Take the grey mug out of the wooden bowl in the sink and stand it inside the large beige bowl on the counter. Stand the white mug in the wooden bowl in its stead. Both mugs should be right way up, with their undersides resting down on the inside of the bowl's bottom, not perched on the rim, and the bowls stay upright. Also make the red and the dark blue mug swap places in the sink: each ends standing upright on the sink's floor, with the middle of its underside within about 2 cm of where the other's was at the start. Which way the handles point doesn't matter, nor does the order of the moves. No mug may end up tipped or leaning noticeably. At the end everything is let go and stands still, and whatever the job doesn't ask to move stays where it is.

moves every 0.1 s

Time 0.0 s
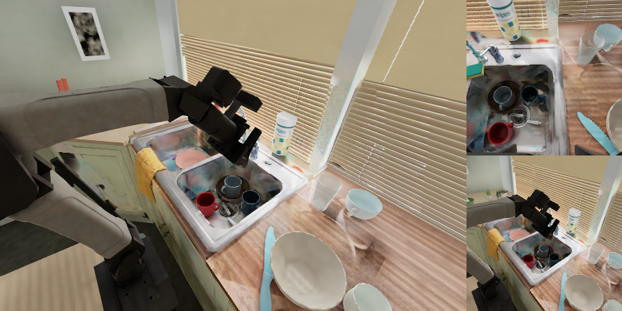C537 R509586358554572543563500422074

R502512506499498500500
R505523511497495500500
R507537517496492501500
R507552520494489504500
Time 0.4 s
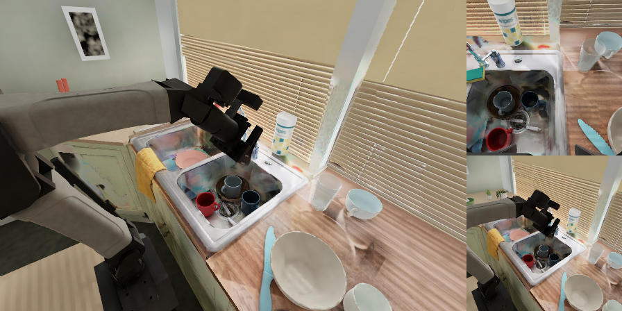C537 R511586360556569546564499423074

R506563521492487506500
R502550516494489506500
R501546518495487505500
R502545520496484504500
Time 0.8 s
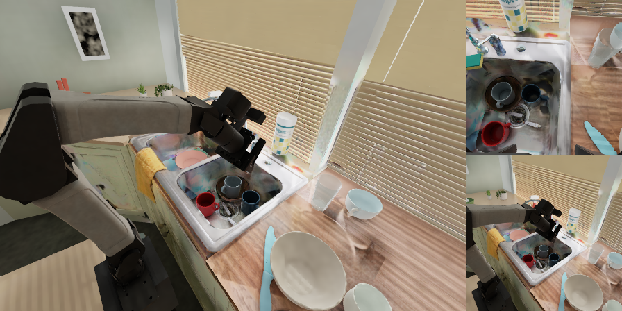C537 R514599365549574546571497430074

R502554523495482505500
R498550516495485506500
R496550516494484506500
R497549518494482505500
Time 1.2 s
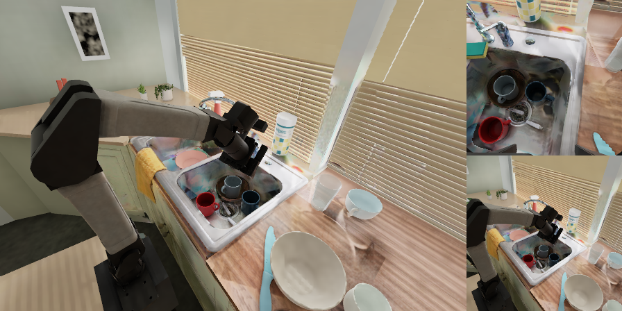C537 R516610370541577549579497439074

R499553520494480505500
R499557521493479506487
R501553522494478505487
R502545523495479504500
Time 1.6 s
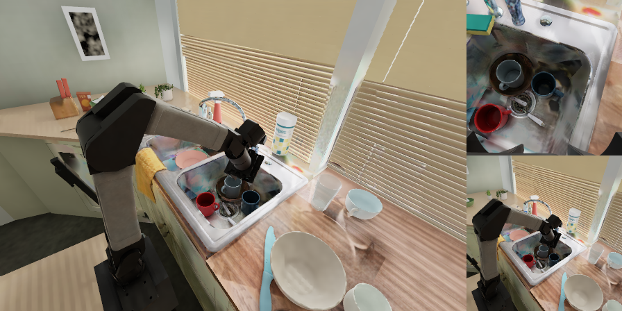C537 R517626375527583549588498453060

R504541525496479502493
R504541525496478502487
R503543524496479502500
R501548522495479503491
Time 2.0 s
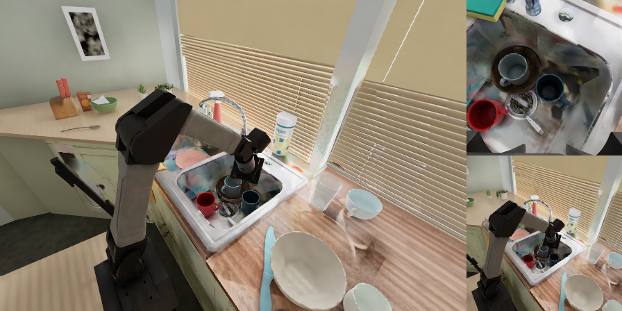C537 R521636382518585549595497470046

R499550521495480503486
R499551521494480503500
R497538514496485503500
R496539514496485503495
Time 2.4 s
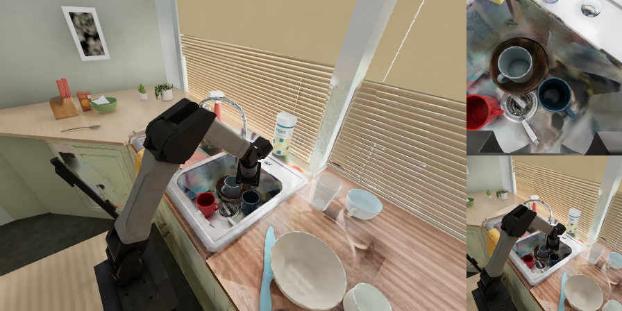C537 R523647388511587548599497484037

R496540512495486503500
R496544514495486503500
R491545509494487505500
R488541505494489506500
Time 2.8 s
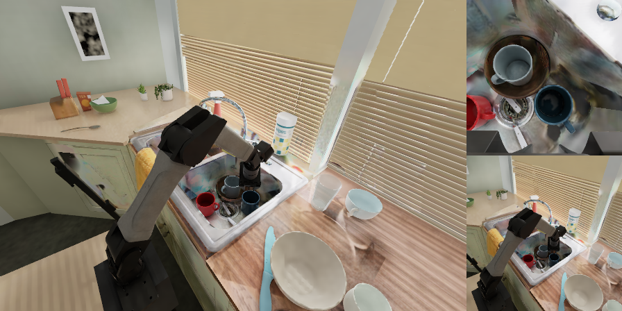C537 R526655393507588547600495494033

R489535503495491505500
R488531501495492505500
R485528498495494506500
R484528498495494507500
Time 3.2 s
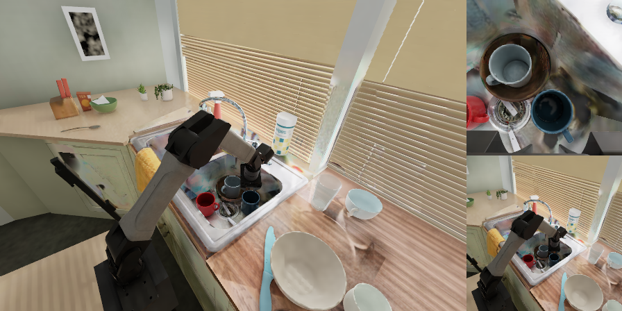C537 R528659396506588547600493499033

R484528497495495507500
R484529496494495507500
R483529495494495507500
R482530495494495507500
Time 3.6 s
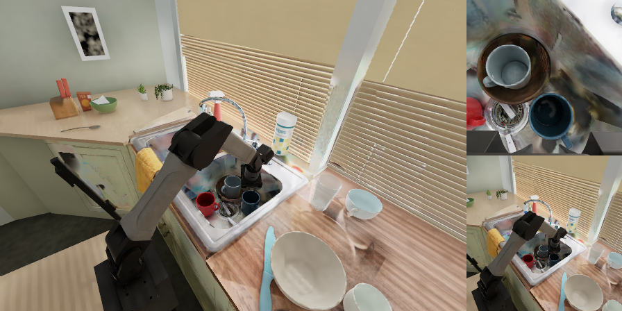C537 R528661397506588547600493501033

R482527493494496507500
R482525492494496507500
R482522492494496507500
R483521492495497507500
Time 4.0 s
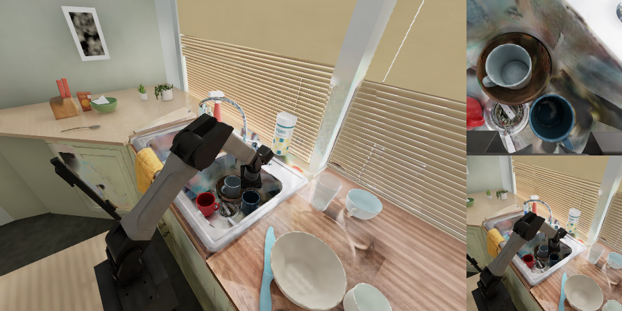C537 R528662398505588547600493502033

R482522491495497507500
R481523490494497507500
R483520490495497507500
R486514492496498505500
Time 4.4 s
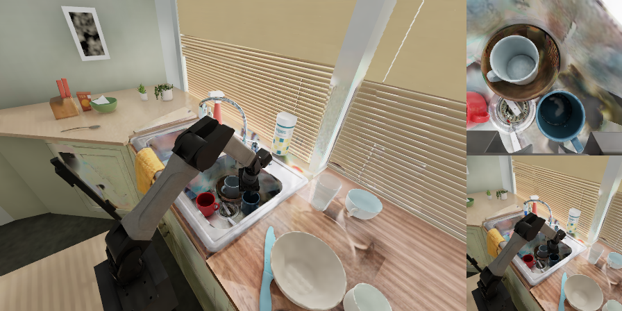C537 R525667396500590543600498504033

R493505496498499503500
R498500499
hold
hold
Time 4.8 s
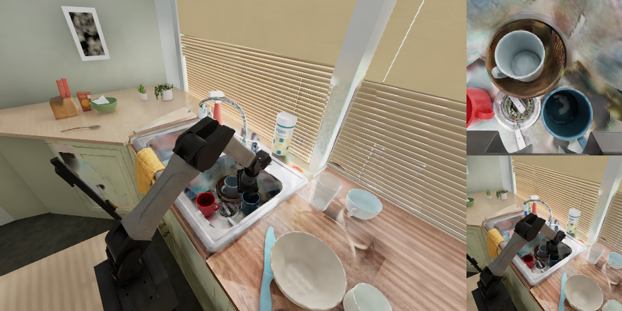C537 R523668396498591542600500505033

hold
R499505510
R497510520
R497517526
R497521526
R499522518500503500500
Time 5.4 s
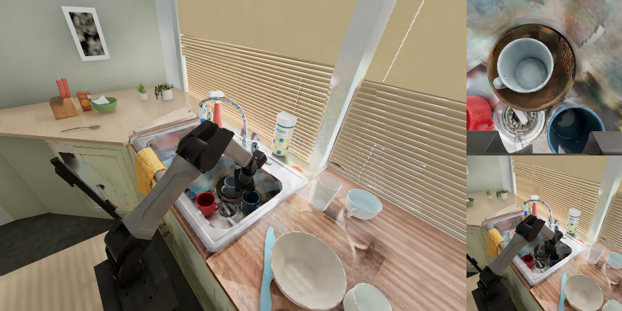C537 R520674402495591542600501509033

R504521513501504499500
R509513508501505498500
R511510509502505497500
R513508512503504495500
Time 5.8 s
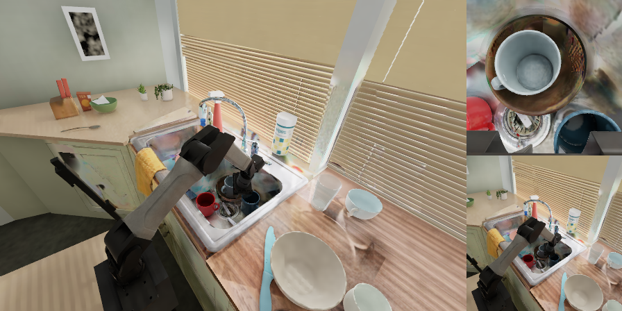C537 R518680402493592540600504509033

R513509513504504495500
R512509511503504495500
R512507510503504496500
R513506511503504495500
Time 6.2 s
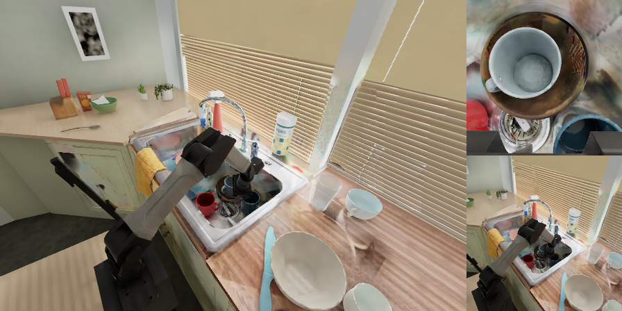C537 R518683403493591540600503508033

R513506510503504495500
R512507510503504495500
R512506509503504495500
R512504509503504496500
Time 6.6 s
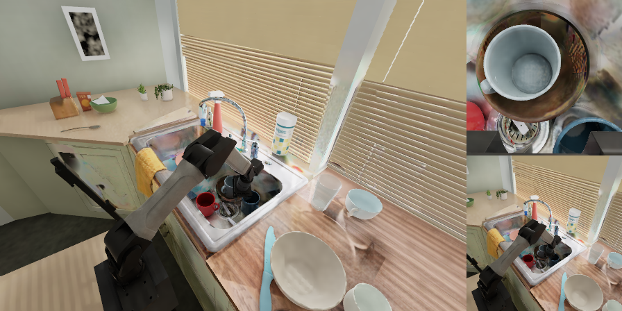C537 R519685404494591541600503508033

R512502508502504496500
R512500508502504496500
R511499508502504496500
R511498507502504496500
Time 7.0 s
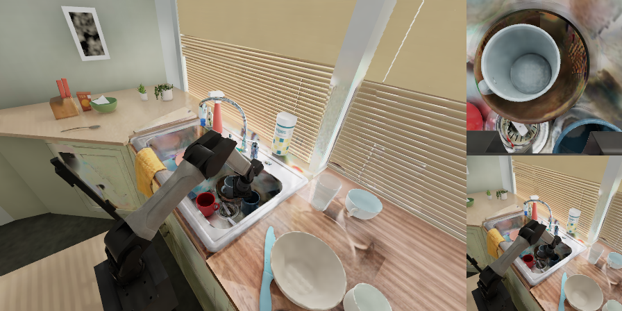C537 R519686404494591541600503508033

R511498507502504496500
R511499507502503496500
R509499505501502496500
R506500502
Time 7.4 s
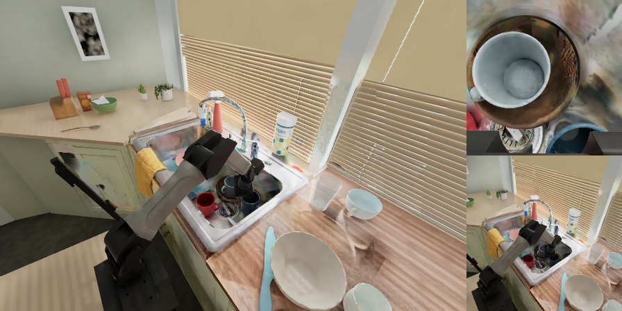C537 R521686406498590543600500506033

R502501500
hold
hold
R499501499
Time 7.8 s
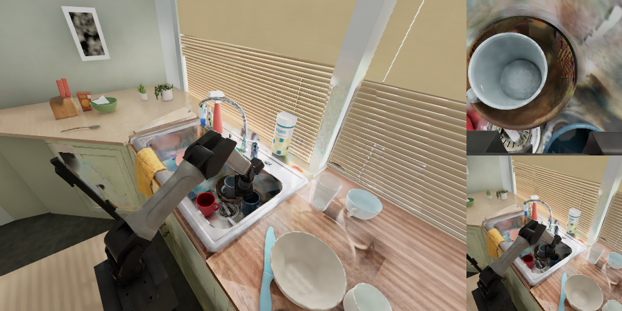C537 R522686406499591542600499505033

hold
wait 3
R499500499500500501466
R499500499500500501466
R499500499500500501480
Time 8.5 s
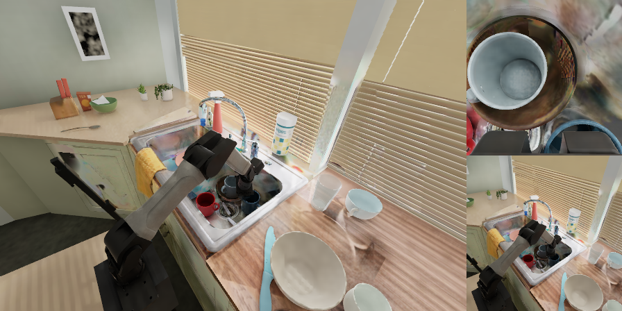C537 R522686406499591542600498505006

R499500499500500501494
R499500499500500501494
R499500499500500501494
R499491499
R499482499
R499464499
R498446499
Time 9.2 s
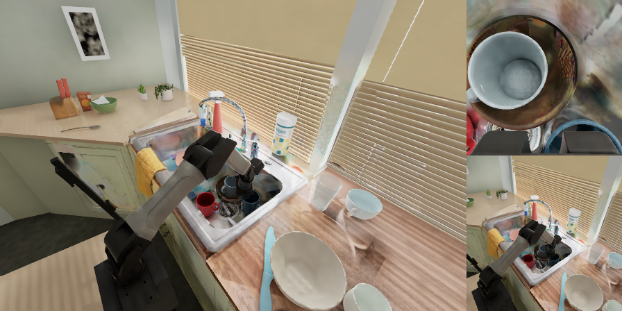C537 R521685405498591541600500505006

R498423498500504501494
R502426502502504499494
R506412506505507496494
R508429508505505495494
